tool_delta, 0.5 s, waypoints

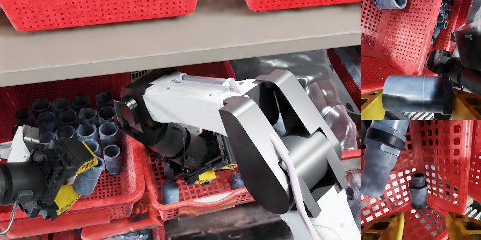R 72 653 469, 60 78 18, 78 -62 7, 39. L -154 566 390, 63 59 50, 47 -81 36, 57. Camera 738, 0 74 67, 100 0 0

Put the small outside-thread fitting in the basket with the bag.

R490488527506485490499 L509513492494500504486
